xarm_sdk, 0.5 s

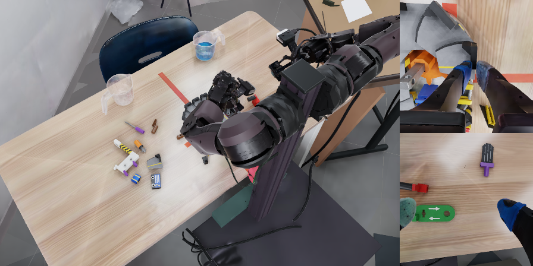R 259 -272 173, 50 -11 -86, -4 -99 10, 93. L 258 -51 68, -2 -19 -98, -100 -1 2, 6. Camera -261 462 1105, 43 -31 -85, -59 -81 0
right.set_servo_cartesian([258.7, -271.7, 172.6, 173.6, -30.4, 0.8])
right.set_gripper_position(848)
left.set_servo_cartesian([257.8, -51.3, 67.8, 179.0, -11.1, -89.5])
left.set_gripper_position(56)

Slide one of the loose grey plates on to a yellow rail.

right.set_servo_cartesian([258.5, -271.9, 172.5, 173.6, -30.3, 0.7])
right.set_gripper_position(846)
left.set_servo_cartesian([257.1, -51.0, 67.7, 179.5, -10.9, -89.6])
left.set_gripper_position(154)
